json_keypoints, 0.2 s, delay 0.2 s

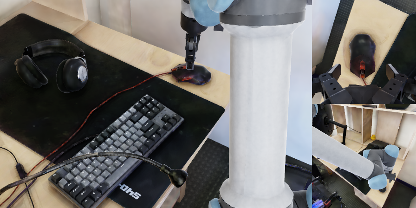R 463 -399 81, 0 0 -100, -35 94 0, 85. Camera 88 448 852, 35 -60 -72, -86 -50 0
{"arm": {"points": [463.7, -399.1, 201.1, 481.7, -447.7, 80.8, 445.0, -349.7, 81.3]}}

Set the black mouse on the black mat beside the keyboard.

{"arm": {"points": [461.7, -401.7, 186.0, 480.0, -450.8, 66.0, 443.3, -352.6, 66.1]}}
